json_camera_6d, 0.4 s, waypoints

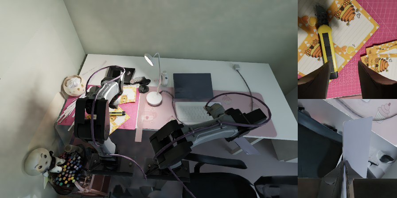R 362 158 732, 20 14 97, 80 -60 -8, 3. L -206 30 915, -47 33 82, 7 -91 40, 42. Camera 856, 1 -56 -83
{"right": {"position": [0.362, 0.158, 0.732], "rotation": [-0.571, -0.787, 0.234, 0.795, -0.601, -0.080], "gripper": 0.003}, "left": {"position": [-0.206, 0.030, 0.915], "rotation": [-0.878, -0.251, -0.408, 0.073, -0.912, 0.405], "gripper": 0.042}}

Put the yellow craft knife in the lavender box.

{"right": {"position": [0.362, 0.158, 0.732], "rotation": [-0.571, -0.787, 0.234, 0.795, -0.601, -0.080], "gripper": 0.000}, "left": {"position": [-0.219, 0.045, 0.906], "rotation": [-0.869, -0.151, -0.471, -0.051, -0.920, 0.389], "gripper": 0.043}}
